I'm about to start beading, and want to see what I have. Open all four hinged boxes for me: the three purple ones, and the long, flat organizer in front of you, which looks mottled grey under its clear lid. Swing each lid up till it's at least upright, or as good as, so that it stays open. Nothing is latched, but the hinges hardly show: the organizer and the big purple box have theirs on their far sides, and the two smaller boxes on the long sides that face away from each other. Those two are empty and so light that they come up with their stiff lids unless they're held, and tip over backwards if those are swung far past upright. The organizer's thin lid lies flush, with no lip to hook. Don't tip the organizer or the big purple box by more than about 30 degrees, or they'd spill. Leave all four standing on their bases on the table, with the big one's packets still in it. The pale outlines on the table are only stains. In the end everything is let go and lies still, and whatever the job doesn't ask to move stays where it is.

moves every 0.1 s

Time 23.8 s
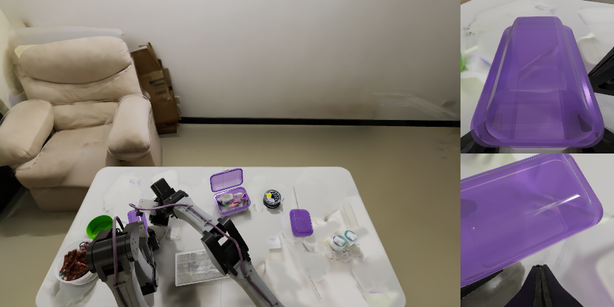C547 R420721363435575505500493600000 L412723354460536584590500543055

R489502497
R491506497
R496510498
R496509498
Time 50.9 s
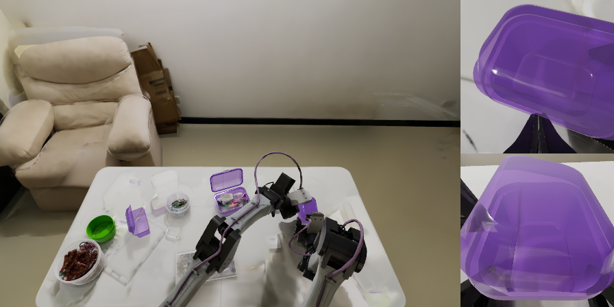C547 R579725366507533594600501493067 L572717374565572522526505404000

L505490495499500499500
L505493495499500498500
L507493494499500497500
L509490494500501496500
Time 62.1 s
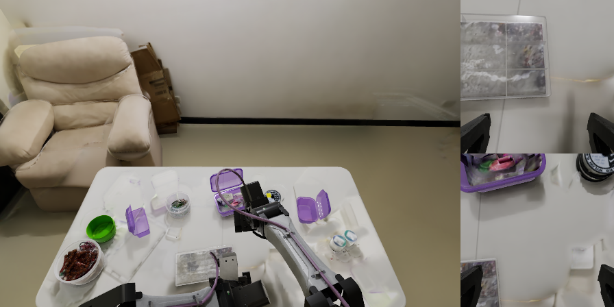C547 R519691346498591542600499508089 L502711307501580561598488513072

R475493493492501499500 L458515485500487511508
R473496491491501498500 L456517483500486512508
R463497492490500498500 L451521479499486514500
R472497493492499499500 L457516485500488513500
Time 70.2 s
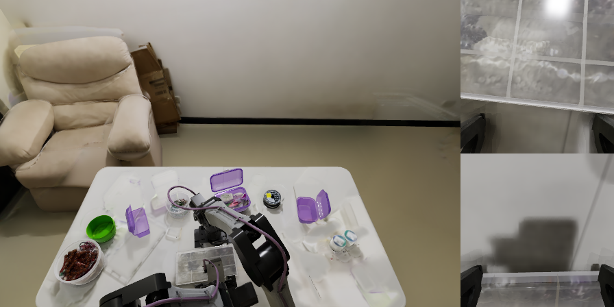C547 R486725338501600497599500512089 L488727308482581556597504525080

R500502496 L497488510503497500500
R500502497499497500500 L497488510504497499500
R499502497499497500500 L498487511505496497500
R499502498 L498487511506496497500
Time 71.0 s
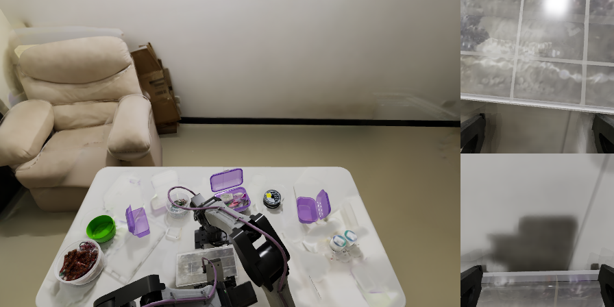C547 R487725337501600495599500513089 L487726307484583553597503525080

R498502501 L498486513508494495500
R498502501 L499486513508494494500
R498502501 L499486513508493494500
R498502502 L499486513508493494500
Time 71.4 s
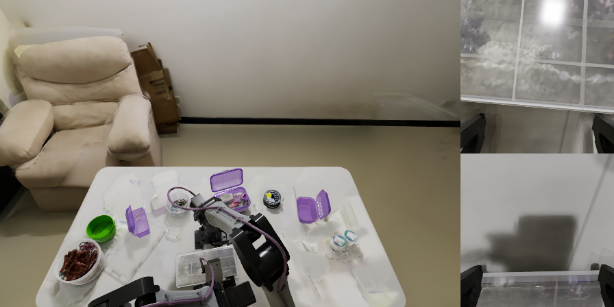C547 R486725336501600494599500514089 L488725307486583554597500525080

R498502502 L499486513508493494500
R498502502 L499486513509493494500
R498502502 L499487513508493495500
R498501502 L499488513508493496500
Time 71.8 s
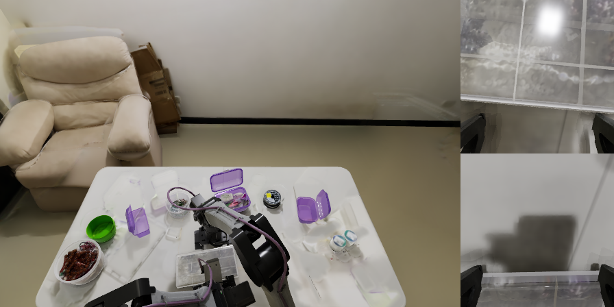C547 R486725336501600494599500515089 L488724307487583554596498527080

R498501502 L499488513508494496500
R499501502 L499488513508494496500
R499501502 L498488513508494497500
R499501502 L498489513508494497500
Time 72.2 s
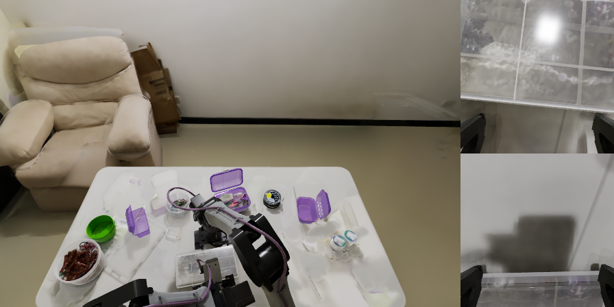C547 R486725337501600495599500515089 L488723307488583554596496528080

R499501502 L498491512507495499500
L498493511507496500500
L498493511506497500500
L498493511506497500500
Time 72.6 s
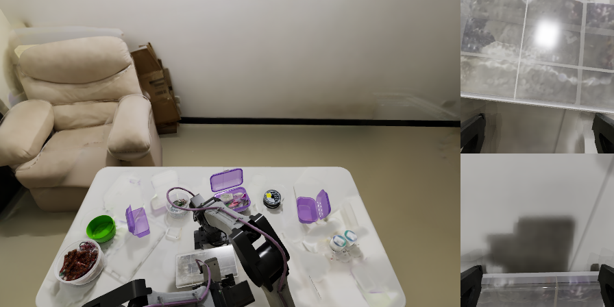C547 R486725337501600496599500515089 L488723307488583554595494530080

L498493511506497500500
L498493511506498501500
L498493510506498501500
L498493510506498501500
L498493511506498500500
L498493511506498500500
L498493510506498501500
L498493510506498501500
L498493510506498501500
L497494510511499500500
L497496510515500498500
L497496510516501498500
R501501499 L498496510514503498500
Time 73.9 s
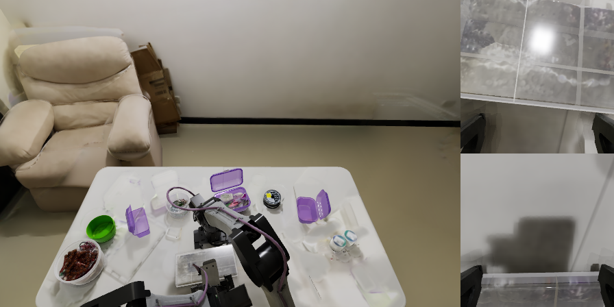C547 R486725337500600496599500515089 L487724308491579560595490528080

R501501498 L499494511512505499500
R501501498 L498494511511507501500
R502501498 L499493511510508503500
R502501498 L499493511510509505500
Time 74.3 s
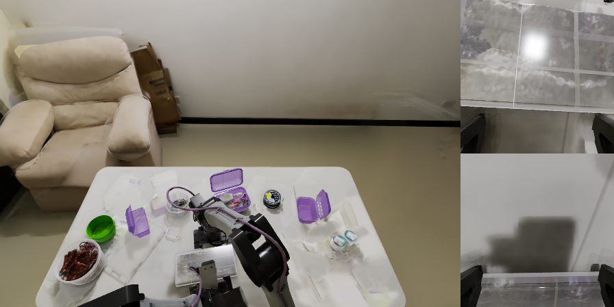C547 R486725338500600497599500515089 L486724309495576564597487522080

R502501499 L499493510510510505500
R501501501 L500494509510510504500
R501501505 L501495507510511504500
R500500508 L502497505509512504500
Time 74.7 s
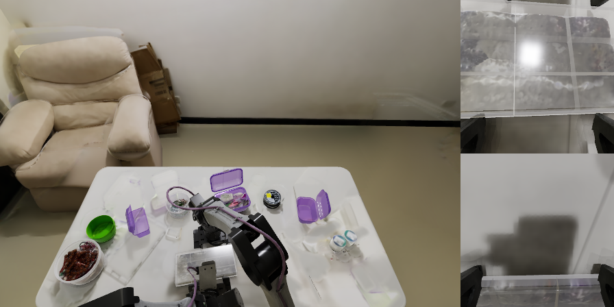C547 R485726338501600495599500514089 L486724310500572569598488513080

R500499512 L503497502507515504500
R500497515 L505498499505519503500
R500496514 L508498496503523504500
R500495515503497501500 L511500494501525504500
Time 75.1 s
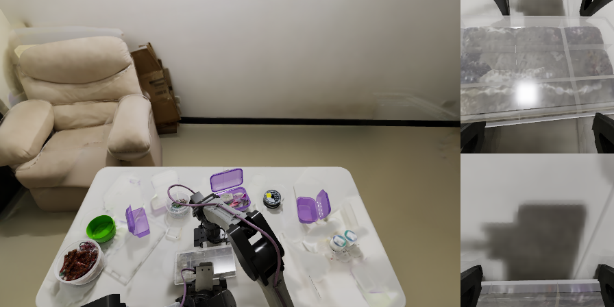C547 R485727338502599490599500512089 L484722311506567574599489503080

R500479516507497501500 L513500492500524507500
R500464519510497502500 L516501490499522508500
R499457522512497502500 L517502489498520508500
R498445526516497504500 L515502489498516507500
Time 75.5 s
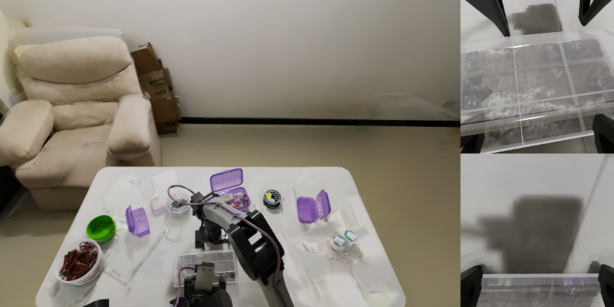C547 R488724335505599484599497512089 L484720311509564576600496492080

R498434529519497506500 L514500490499514506500
R497433531520497507500 L513500491499512505500
R499432533522497507500 L513498493500511505500
R502437533522497507500 L513497494500510505500
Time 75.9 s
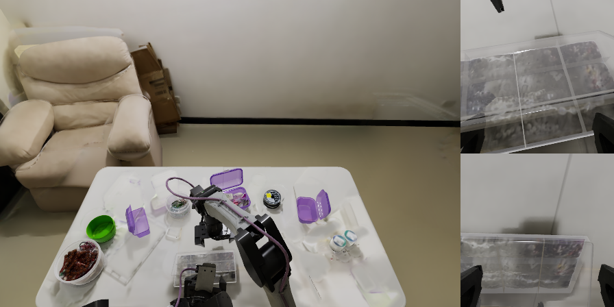C547 R489711334504599485599498513089 L483719312508562578599500490080

R505441531522497506500 L513496494500510504500
R503451533522498506500 L514497494498510503500
R504455534522498506500 L515496495498510502500
R505459534522498506500 L516496495498510502500
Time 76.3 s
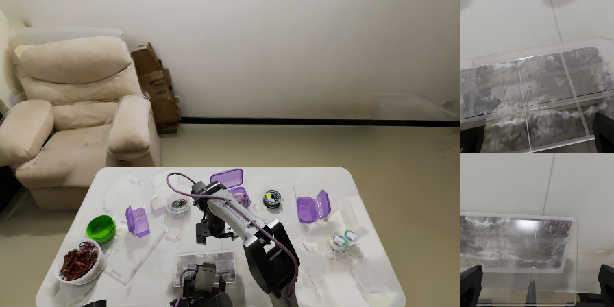C547 R491703332504599487599498514089 L483718312507559580599503489080

R506459534522498506500 L517496495498510502500
R505460534523498506500 L517496496497510501500
R504463534522498506500 L517497495497510501500
R503466533522498505500 L516497495496510501500
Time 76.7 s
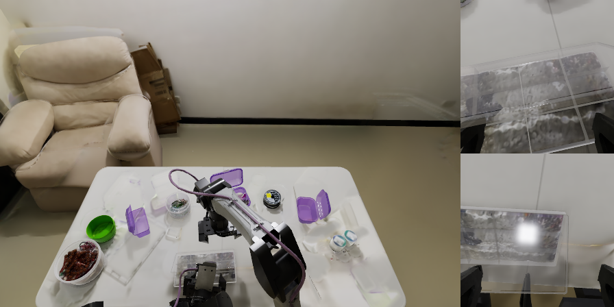C547 R493699332503599489599499514089 L483716313507558581599504489080

R503468533521498505500 L516498495496510501500
R503468533521498505500 L516498496496509501500
R504468533521499505500 L516499495496510501500
R502469533522499505500 L516500495496510501500
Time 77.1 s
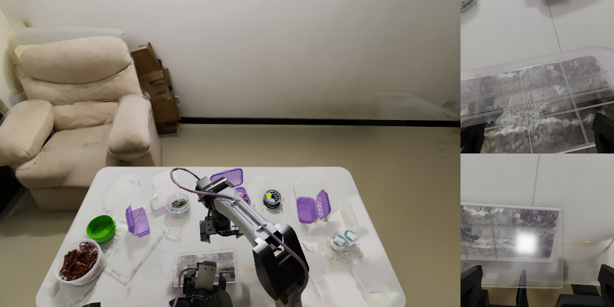C547 R495697331503599490599498514089 L483715313507557582599505489080

R501471533522499505500 L516500494496509500500
R499474534521498505500 L516501494496509500500
R499476533520498505500 L516501494496509500500
R498477534520499505500 L516501493496509500500
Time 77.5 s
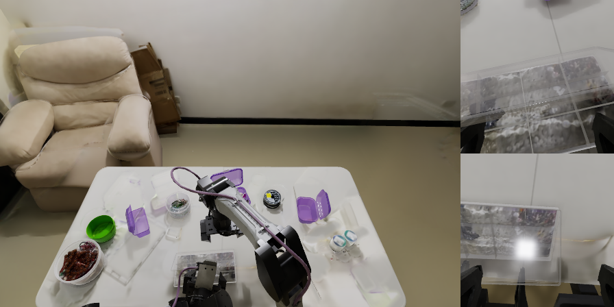C547 R495695332503600491599498514089 L483715314507557582599506488080

R498477534520499505500 L516502493495509499500
R497479533519499505500 L514503494495507499500
R494483529516499505500 L510504494496505499500
R492490523512499504500 L506503496497504499500
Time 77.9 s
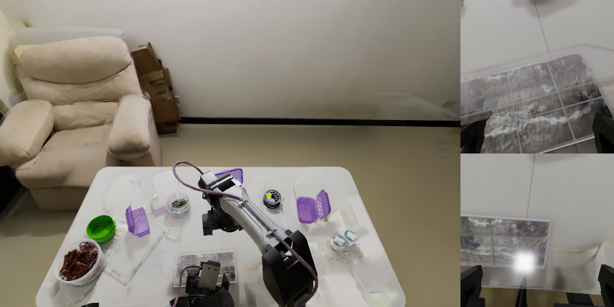C547 R497690336501600502599499515089 L486715313512559580598505482080

R492496517508500503500 L502503497
R494500510505500503500 L500502499
R495500506503500502500
R497500502
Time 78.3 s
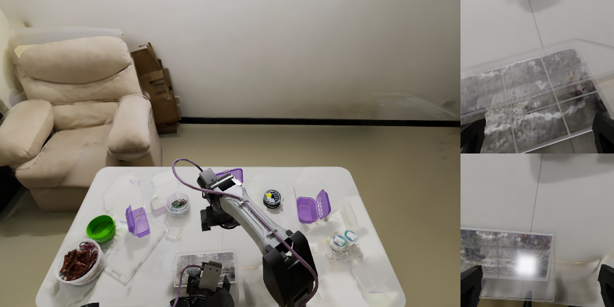C547 R495690340499600508599500515089 L487715312514561578598504480080

hold
R500501498
R500501497
R501501497
R501501497
R501501498
R500501498
R500501498
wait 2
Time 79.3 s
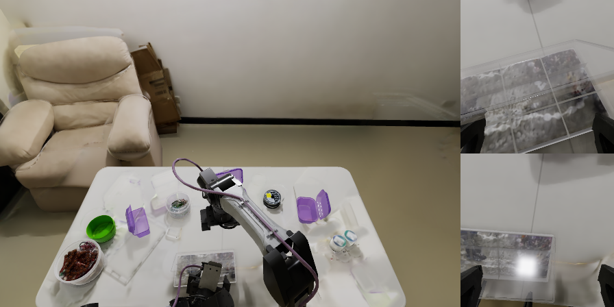C547 R495690340498600509599500515089 L487715312514560579598504480080

R514496497502500500500 L497496502502502500500
R528490495504500501500 L495491505503506500500
R539484495507500501500 L494487507504508500500
R530484501508499502500 L497489506503508501500
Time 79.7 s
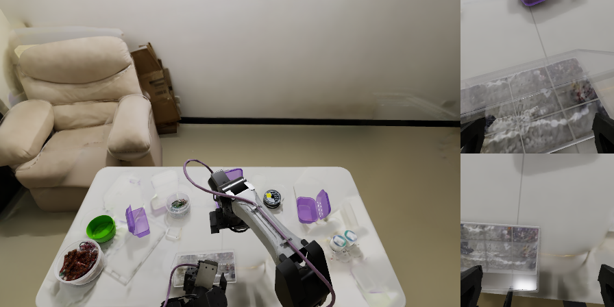C547 R504687337498599511599501513089 L485712314518557581597502477080

R528486502509498501500 L500491508501507502500
R530489502508497500500 L502492512500506503500
R536489499508497500500 L502489516500504502500
R529489502508498500500 L506488513501504500500
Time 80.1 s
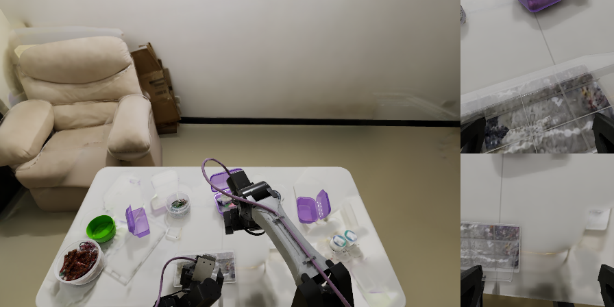C547 R515682336496598519599501512089 L483711317517557580597506476080

R528487502508497500500 L510484515501505498500
R530488502508497500500 L511481520501504497500
R536487500509496500500 L511479525501503497500
R528489501507497501500 L513481520502504497500
